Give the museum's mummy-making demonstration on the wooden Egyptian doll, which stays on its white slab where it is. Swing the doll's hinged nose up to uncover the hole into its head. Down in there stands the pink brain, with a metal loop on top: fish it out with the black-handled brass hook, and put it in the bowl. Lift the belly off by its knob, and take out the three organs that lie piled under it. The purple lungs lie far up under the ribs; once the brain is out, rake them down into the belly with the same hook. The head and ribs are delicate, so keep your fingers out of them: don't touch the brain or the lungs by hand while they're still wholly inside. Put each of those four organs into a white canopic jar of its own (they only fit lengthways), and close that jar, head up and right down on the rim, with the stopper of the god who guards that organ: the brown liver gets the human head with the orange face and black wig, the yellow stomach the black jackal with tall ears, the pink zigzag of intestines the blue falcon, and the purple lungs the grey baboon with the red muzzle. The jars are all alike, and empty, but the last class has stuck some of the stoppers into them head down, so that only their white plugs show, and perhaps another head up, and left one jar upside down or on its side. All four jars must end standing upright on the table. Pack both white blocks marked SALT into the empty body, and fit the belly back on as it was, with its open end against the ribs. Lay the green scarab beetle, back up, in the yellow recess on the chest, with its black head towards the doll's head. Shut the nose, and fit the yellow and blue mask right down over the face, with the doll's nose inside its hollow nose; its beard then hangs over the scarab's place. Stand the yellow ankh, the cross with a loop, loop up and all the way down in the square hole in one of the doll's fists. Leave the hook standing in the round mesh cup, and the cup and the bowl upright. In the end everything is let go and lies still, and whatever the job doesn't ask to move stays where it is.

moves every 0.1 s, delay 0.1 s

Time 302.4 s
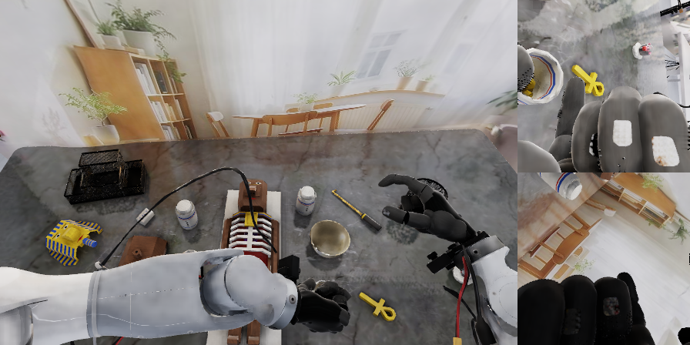C549 R562622336402500521479488403059e596606212 L534655307519568571591514462037e417596273

R496503506500499494500 L501490503
R497502504500499496500 L501492502
R498500502 L501495501
L501497501
L501497501
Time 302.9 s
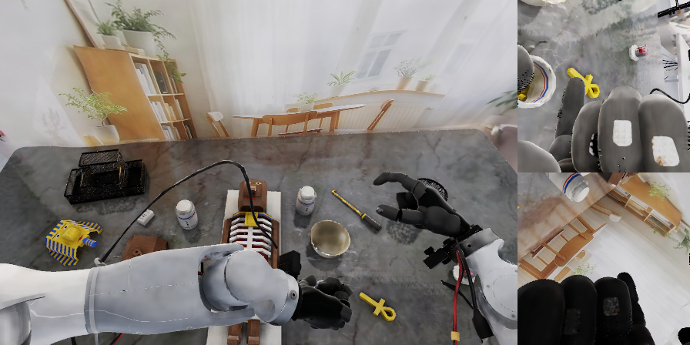C549 R561624338402507520479490403059e596606214 L534652307519567571591514462037e417595274

L500497501
L500497501
L501497501
L501498501
L501498501
L501498500
L500498500
L500498501
L501498501
L501498500
L501498501
L500498501
L500498501
L501498501
L501498501
L500498501
L500498501
L501498501
L501498501
L500498501
L500498501
L501498501
L500498501e500511490
L500498501e501521479
Le504526474
L502498499e506526473
L502498499e508524473
L501498499
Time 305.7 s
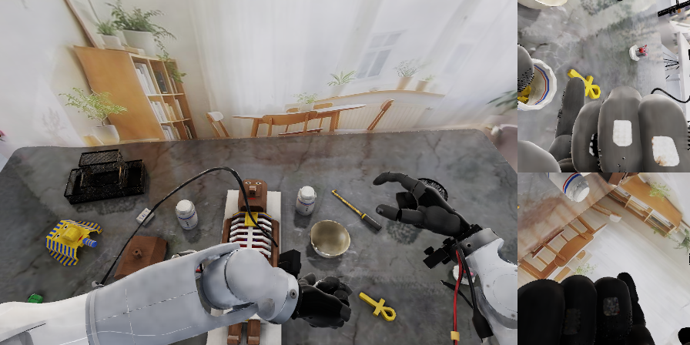C549 R561624338402507520479490403059e596606214 L534652308519567572591515462038e419604265

hold
L501498501
hold
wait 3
R494506507500498492500 L497486503499498498500
R489512514500497484500 L493472505498496496500
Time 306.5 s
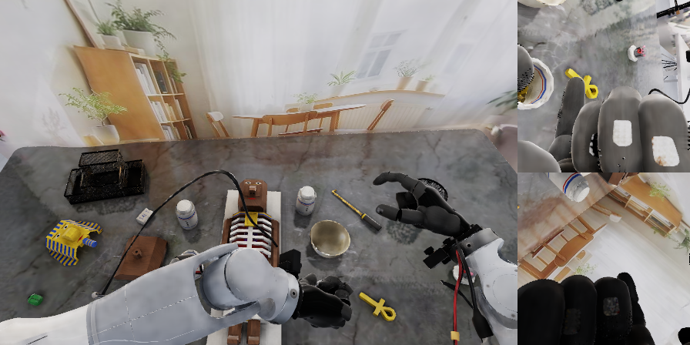C549 R561624338402509519480490403059e597606215 L534651308519568571592514462038e419607261

R488510516500496484500 L487465506497494494500
R489508515500497486500 L482466506496492493500e479493495
R491508513499497488500 L481470505496491494500e480494494
R490508511499497489500 L481470506497492494500
R491509512500497488500 L481468505496492493500
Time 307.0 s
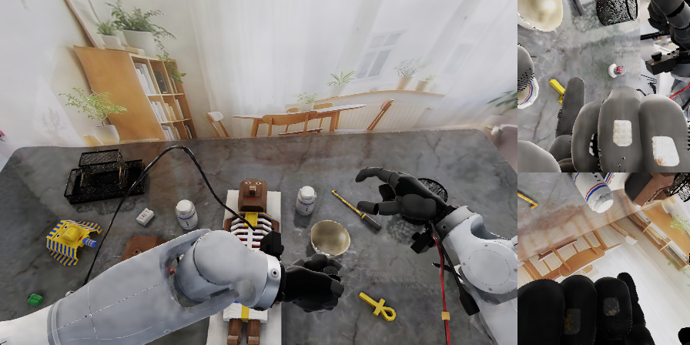C549 R556630345407535514483494402059e598605223 L527636310517571569596502474038e412606258

R490509512500497487500 L479468505496491493500
R490509512499497487500 L477469505496490492500
R489508512499497487500 L475472505495490492500
R490508512500497488500 L476476505495491493500
R490508512500497488500 L472482507496491493500
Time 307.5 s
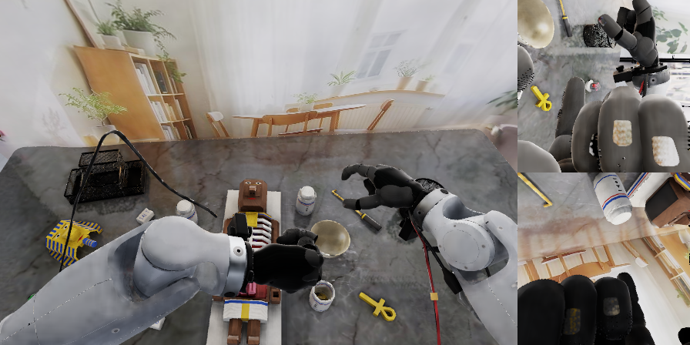C549 R551634350416554510486497401059e599605230 L517623313516574565599489488038e405605251

R490510512499497488500 L467488508496490493500
R489508512499497488500 L465492508496490494500
R488508512500497488500 L465494507496491494500
R488508512500497488500 L464496508495491493500
R488509512499497489500 L463497509495491493500
